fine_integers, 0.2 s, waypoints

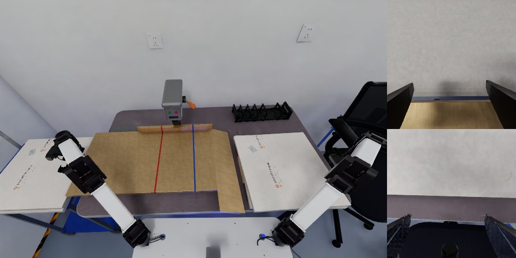R 285 -665 73, -1 -2 -100, 100 7 -1, 88. L 322 733 92, -5 48 -87, 100 5 -3, 87. Camera -119 55 863, 67 2 -75, 0 -100 -3
28520,-66515,7276,21403,22892,-274,8761,32248,73335,9153,-18804,-19657,-4581,8726

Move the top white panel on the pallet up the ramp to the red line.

28372,-65498,5582,21782,23275,385,8780,32107,70374,10656,-19108,-19962,-4147,8780
